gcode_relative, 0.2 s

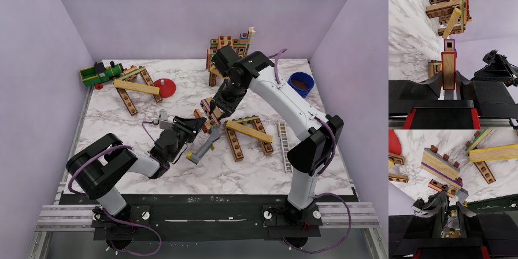R 312 -35 206, 20 17 -97, -53 -81 -25, 31. L 319 17 133, 88 -47 -10, 0 -20 98, 31. Camera -107 49 848, 48 -1 -88, -1 -100 0

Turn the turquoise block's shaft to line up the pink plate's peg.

T1 G91 G1 X-0.1 Y1.5 Z-6.3 A-0.8 B0.5 C0.3 S30.0
T2 G91 G1 X-0.2 Y0.2 Z-0.4 A0.0 B0.0 C0.0 S0.0
